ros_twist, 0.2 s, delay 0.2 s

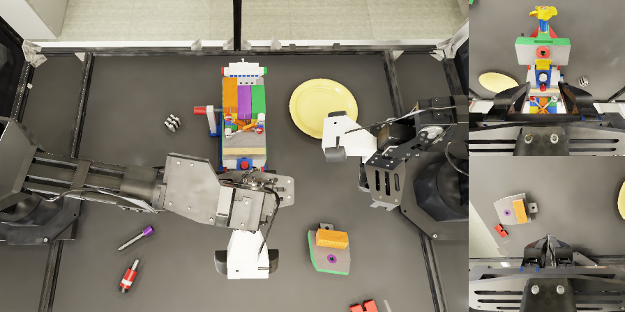R -3 -237 140, -21 6 -98, 95 -24 -22, 0. L 4 -6 164, 36 0 -93, -1 100 -1, 52. Camera -119 9 684, 32 0 -95, -1 -100 -1

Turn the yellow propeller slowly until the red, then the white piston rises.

right_twist: {linear: {x: -0.083, y: 0.160, z: -0.015}, angular: {x: 0.56, y: -0.80, z: -0.83}}
right_gripper: {position: 0.000}
left_twist: {linear: {x: -0.135, y: 0.174, z: -0.019}, angular: {x: -0.60, y: 0.14, z: 1.67}}
left_gripper: {position: 0.036}
